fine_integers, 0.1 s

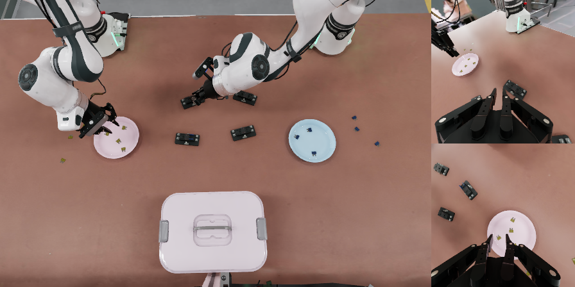R 463 -387 114, -2 26 -96, 68 -70 -20, 35. L 344 -80 131, -18 -62 -76, -86 48 -19, 18. Camera 869 28 1034, -35 -3 -94, -1 100 -2
46306,-38692,11405,-26825,-10601,-1182,3498,34356,-8041,13118,12187,-22552,6673,1841

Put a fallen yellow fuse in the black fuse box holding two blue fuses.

45759,-43055,11468,-27720,-9825,-819,3482,33182,-8577,13948,11497,-23393,7229,1800
